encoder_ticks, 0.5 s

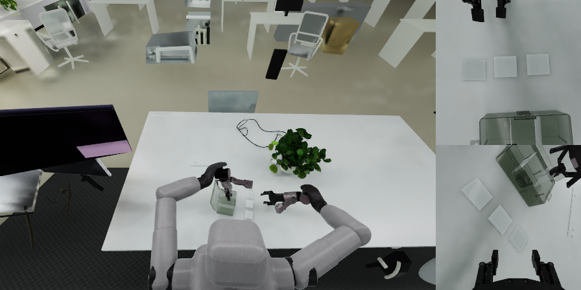R joints 82 66 -124 -74 2 -51 9, 422 -277 82, 24 75 -61, 67 33 66, 50. L joints -87 9 108 -65 -39 34 -55, 447 -58 92, -6 -25 -97, -97 22 0, 1. Camera -60 59 1201, 64 -4 -77, -3 -100 2
2984,2794,643,1207,2068,1466,2154,50,1059,2146,3282,1307,1601,2440,1427,1

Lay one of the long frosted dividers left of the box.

2988,2803,629,1203,2130,1457,2197,50,1038,2153,3276,1291,1597,2452,1415,0
